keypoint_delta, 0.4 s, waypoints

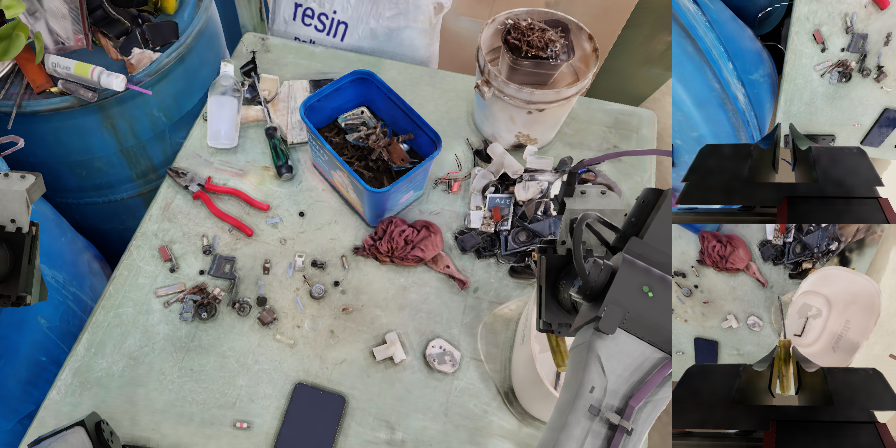R 258 597 219, 7 86 50, 100 -6 -5, 19. L -389 634 259, 5 91 41, 99 0 -11, 13. Camera 815, 0 87 49, 100 0 0

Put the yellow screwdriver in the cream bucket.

R570495502534497500495500497 L500500500495500501504500500
